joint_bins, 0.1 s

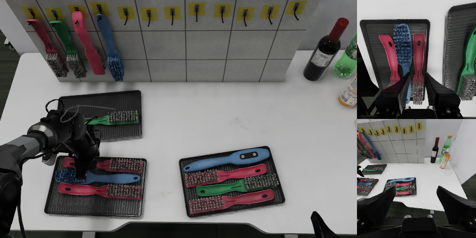R joints 7 1 -29 4 64 0, 102 -283 259, 86 16 -48, 13 -99 -10, 99. L joints -8 99 -49 0 45 -97, 272 268 56, -2 0 -100, 100 -2 -2, 34. Camera -6 -2 853, 46 4 -89, 3 -100 -3

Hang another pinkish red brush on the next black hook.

128 128 128 128 128 128 255 128 130 129 128 125 128 74
